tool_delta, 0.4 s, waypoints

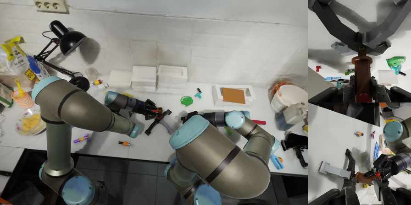R 181 883 477, -87 44 20, -43 -90 10, 34. L 46 928 552, 87 50 2, -3 0 100, 29. Camera 1053, 1 83 56, 100 -2 0

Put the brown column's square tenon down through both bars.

R500500500500500500499 L505500503500500500471
